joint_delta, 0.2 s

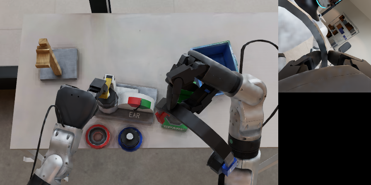R joints -47 -22 -12 -2 30 7 58, 242 -57 384, -72 69 -9, 38 50 78, 9, tips -23 79 126, -23 96 123, -56 47 56. L joints -20 32 -29 -8 50 16 8, 344 86 143, 44 -36 -82, 72 -41 57, 40, tips 12 54 126, 11 101 132, 44 34 51. Camera 39 1 1029, 34 -1 -94, -3 -100 0

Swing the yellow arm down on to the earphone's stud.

R500500500500500500500491t500500500i500500500 L565493497523513454638496t500500500i500500500
